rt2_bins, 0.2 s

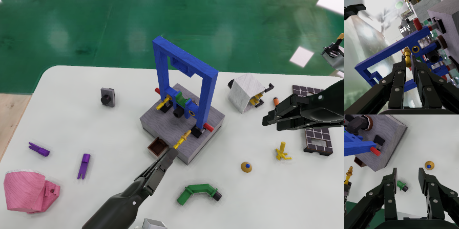R 452 -212 227, 22 35 -91, -13 -91 -39, 34. L 400 17 167, 76 -64 1, 32 37 -87, 9. Camera 238 -3 651, 49 4 -87, 2 -100 -3

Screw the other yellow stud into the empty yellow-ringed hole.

0 133 108 127 124 115 143 162 135 132 127 113 140 127 255
